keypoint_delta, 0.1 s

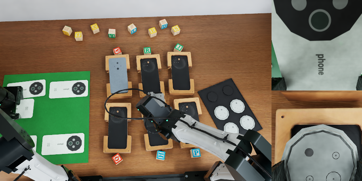R 75 857 246, -8 88 47, 99 4 10, 53. L -438 828 252, 1 100 0, -5 0 100, 73. Camera 916, 0 93 36, 100 0 0

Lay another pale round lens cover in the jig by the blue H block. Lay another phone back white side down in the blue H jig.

R500509500515506497493502494 L500500500500500489499500511
